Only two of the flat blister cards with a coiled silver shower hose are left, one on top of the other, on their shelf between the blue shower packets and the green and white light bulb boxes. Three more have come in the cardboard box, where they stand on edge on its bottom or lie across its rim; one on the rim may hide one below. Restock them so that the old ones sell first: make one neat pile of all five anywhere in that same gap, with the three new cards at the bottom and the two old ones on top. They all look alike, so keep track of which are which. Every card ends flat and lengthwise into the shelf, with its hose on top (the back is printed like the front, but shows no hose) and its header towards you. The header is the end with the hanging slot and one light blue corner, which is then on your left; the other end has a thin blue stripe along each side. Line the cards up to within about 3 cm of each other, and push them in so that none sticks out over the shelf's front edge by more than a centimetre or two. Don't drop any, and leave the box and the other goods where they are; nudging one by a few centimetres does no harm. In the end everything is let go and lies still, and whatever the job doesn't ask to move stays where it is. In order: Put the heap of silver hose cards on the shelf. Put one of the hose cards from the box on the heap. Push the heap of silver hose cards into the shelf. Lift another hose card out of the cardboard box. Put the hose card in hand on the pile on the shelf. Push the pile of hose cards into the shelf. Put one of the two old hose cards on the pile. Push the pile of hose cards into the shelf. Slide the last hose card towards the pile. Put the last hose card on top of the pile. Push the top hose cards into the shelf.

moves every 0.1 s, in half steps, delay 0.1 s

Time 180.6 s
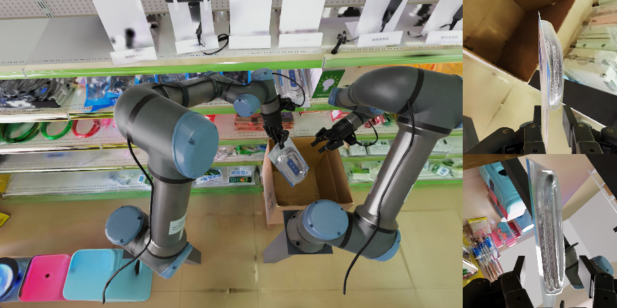C563 R588743379421538452528453416055 L545722371532585459554448434023

R499494508515506490500 L489480509502482498490
R501494508518508488500 L487478510501478496490
R500492512522508485500 L482472514503472496490
R499494508515506490500 L489480509503482496490
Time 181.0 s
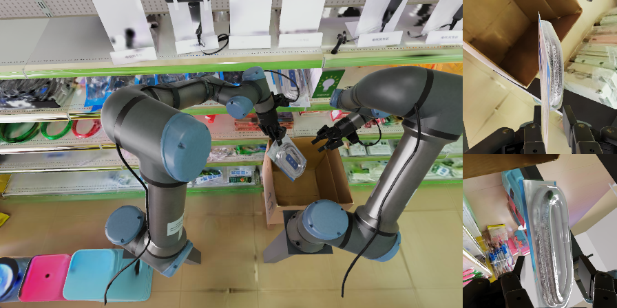C563 R588742381422549461521461410055 L542719372538585464562448441023

R499494510515506490500 L489480507501482496490
R499494510520508489500 L487478506501480492490
R498492512524510485500 L481474510501472490490
R499494508515506490500 L487482506501482494490
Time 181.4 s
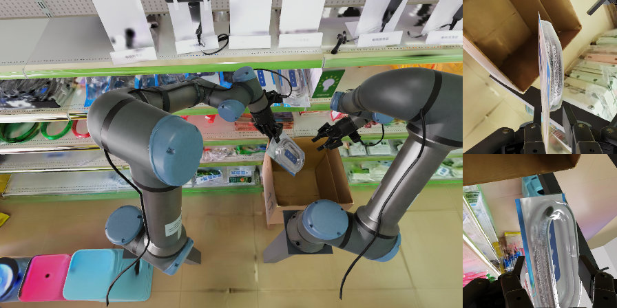C563 R588741383424557469515469406055 L540716374543585469567447449023

R499494508515506490505 L487482506501482492490
R499494510520508489505 L487478506501482490490
R498492512524510483500 L481472508502474486490
R498492514524510483500 L481472508500474486490
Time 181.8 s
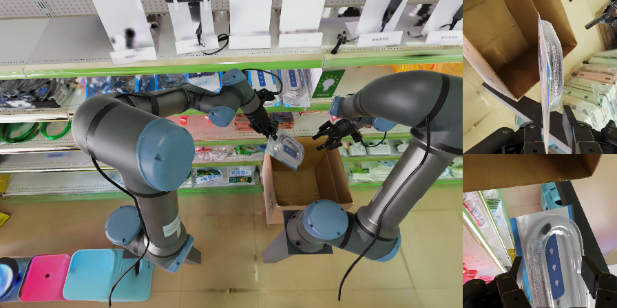C563 R588741384427566480509480402060 L537712375552582476570443457023

R500492512524510483500 L479474505502474486490
R500492512524510485500 L481474506502476486490
R500490512524510485500 L481472506502476484490
R498490512524508485500 L481472508502476482490
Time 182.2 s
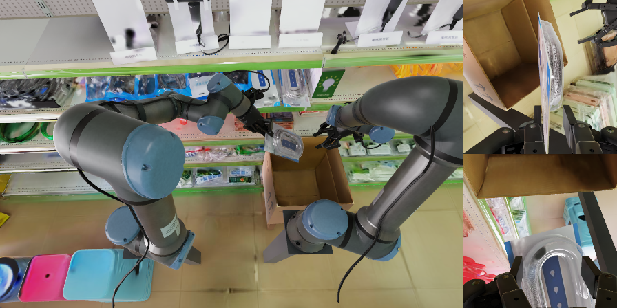C563 R588739387435576498500497400060 L533708376563577487571436470023

R500490512524508485500 L481472506502478482490
R500492512524510485500 L483472508502478482490
R500492512524510483500 L483472508503478480490
R498492512524510483500 L483472510505478480490
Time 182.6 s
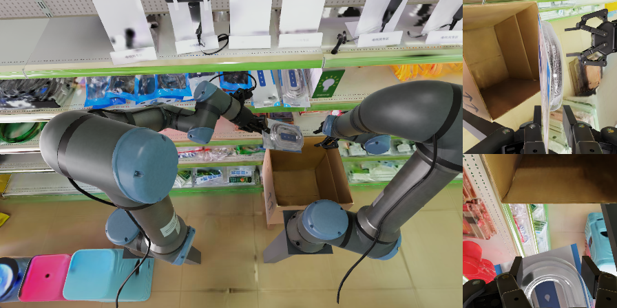C563 R588738389442581513494512401060 L529703377572569498567429480023

R498490512524508485500 L484472512505480480490
R501490510522508487500 L486472516505482480490
R501490510522508487500 L487472518505482480490
R501494506515506492500 L492482511504488486490
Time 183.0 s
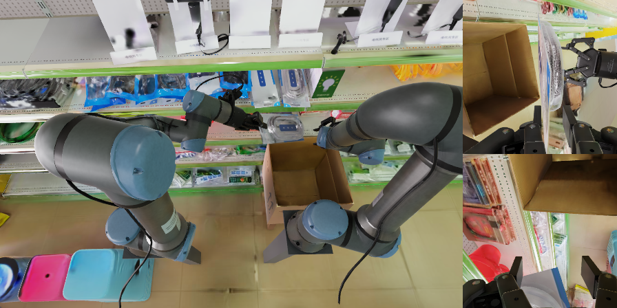C563 R588737391451583529491528404060 L526698380580559509560421486023

R500496502506504497500 L494486515504488488490
L495486520506488489490
L492482529506484485490
L495482526506486485490
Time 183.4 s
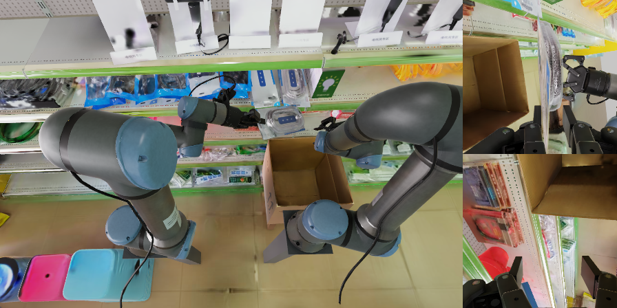C563 R588736392454582533489532406060 L525695383583552518554417488023

L496488528506488487490
L500492528506490489490
L502494533506488489490
L501492534506488487490
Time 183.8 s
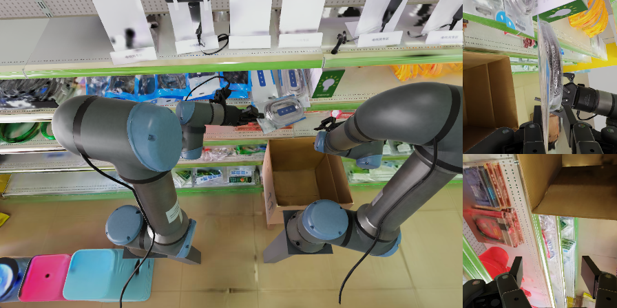C563 R588736392454582533489532406060 L524693387586545526549413489024

L500494532506490487490
L502500531506490489490
L506504531505490491490
L508506531507490491490
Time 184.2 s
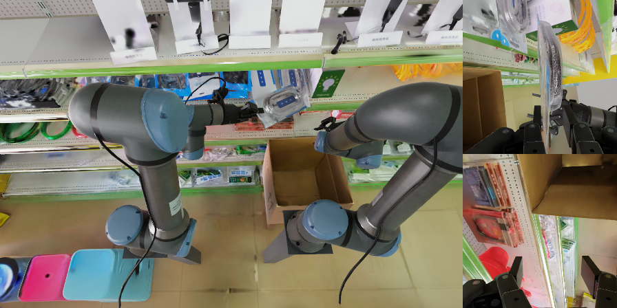C563 R588736392454582533489532406060 L525693394587536534542410490024

L508506531507492491490
L506508531507492491490
L508508533505492491490
L505504521503494494490
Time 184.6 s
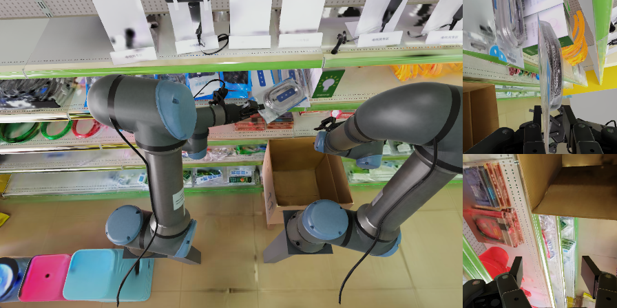C563 R588736392454582533489532406060 L526694399586531540538408488024

L508506517503494494490
L510510517505494495490
L513514526507492491490
L513516526507492491490
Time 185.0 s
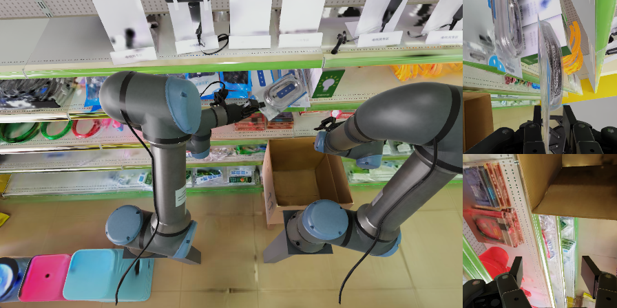C563 R588736392454582533489532406060 L527696404586525545534407487024

L513516526505492491490
L513516526505492493490
L511514524505494493490
L511514520505492493490
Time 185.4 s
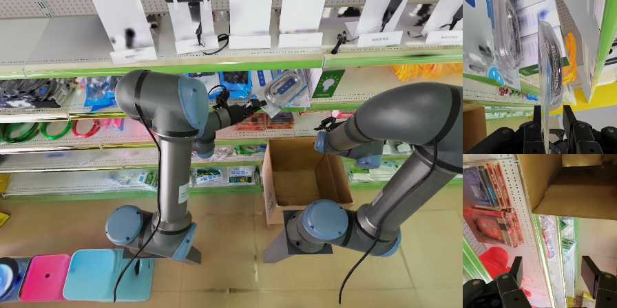C563 R588736392454582533489532406060 L529699409584519550530406486024

L513516520505492493490
L517518520505490493490
L517518520507492493490
L518518519505492493490
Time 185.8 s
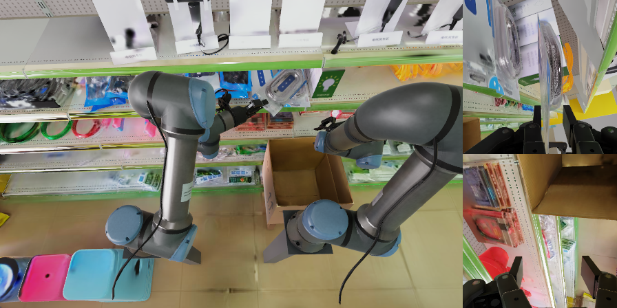C563 R588736392454582533489532406060 L532702413582513555526405484024

L517516520505492493490
L514514516505492493490
L516512516505490493490
L520512515505490493490
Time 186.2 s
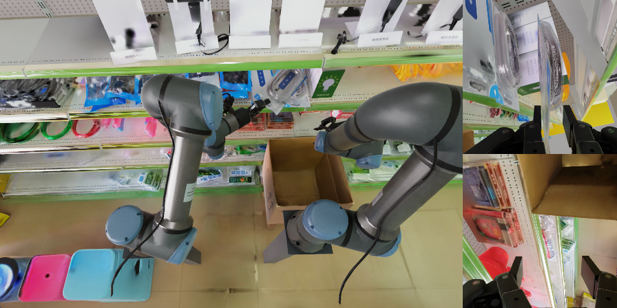C563 R588736392454582533489532406060 L534705416580508560523404483024

L524514517505488493490
L524514517505488493490
L522514519505488493490
L520512517503490492490
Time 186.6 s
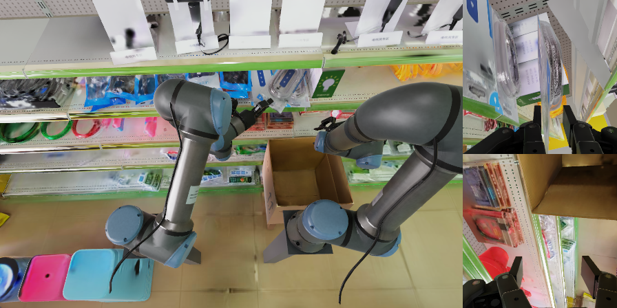C563 R588736392454582533489532406060 L538707419575502566519404482024

L522510513503488494490
L527508512503486494490
L529506512503486494490
L528506514503486492490
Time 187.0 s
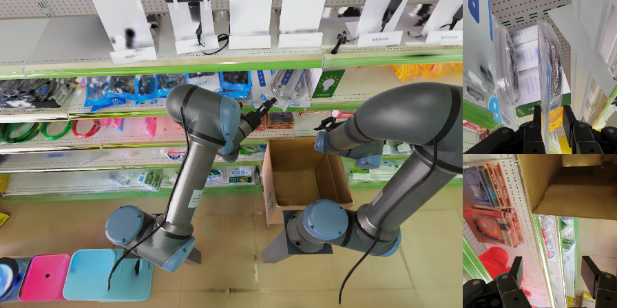C563 R588736392454582533489532406060 L542709422570499571518403481024

L528506514503486492490
L523506511501488494490
L521504507501488496490
L526504505499488496490
